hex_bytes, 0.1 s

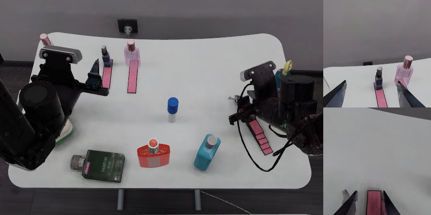R 211 640 358, -31 65 69, 92 1 40, 32. L -178 555 402, 20 17 96, 98 -1 -21, 65. Camera 691, 1 89 45, 100 -1 0

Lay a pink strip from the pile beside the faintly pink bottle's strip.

7EA80181C7FC7F7807A06800800800800800800417
